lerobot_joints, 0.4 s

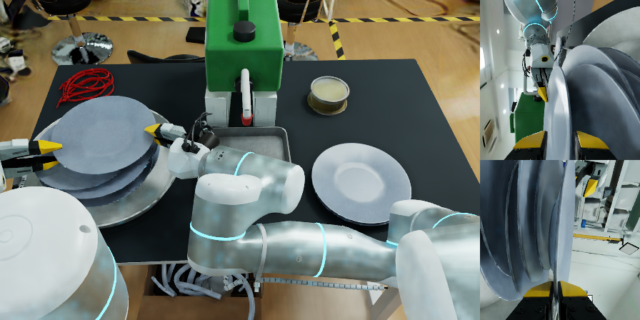R joints -14 55 -76 109 -15 126 -129, 728 232 129, 48 85 -21, 2 23 97, 4. L joints 89 103 43 99 4 24 129, 656 431 137, 39 -89 -22, -13 18 -97, 28. Camera 57 38 845, 63 -2 -78, -2 -100 1
{"right_j1.pos": -13.9, "right_j2.pos": 55.4, "right_j3.pos": -75.5, "right_j4.pos": 108.7, "right_j5.pos": -15.4, "right_j6.pos": 125.6, "right_j7.pos": -129.3, "right_grip.pos": 3, "left_j1.pos": 88.8, "left_j2.pos": 102.6, "left_j3.pos": 42.8, "left_j4.pos": 98.5, "left_j5.pos": 3.9, "left_j6.pos": 23.6, "left_j7.pos": 128.8, "left_grip.pos": 20}

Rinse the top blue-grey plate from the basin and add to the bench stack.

{"right_j1.pos": -13.9, "right_j2.pos": 55.5, "right_j3.pos": -75.5, "right_j4.pos": 108.7, "right_j5.pos": -15.6, "right_j6.pos": 125.6, "right_j7.pos": -129.3, "right_grip.pos": 0, "left_j1.pos": 88.4, "left_j2.pos": 102.2, "left_j3.pos": 42.8, "left_j4.pos": 99.4, "left_j5.pos": 4.0, "left_j6.pos": 24.6, "left_j7.pos": 128.5, "left_grip.pos": 21}
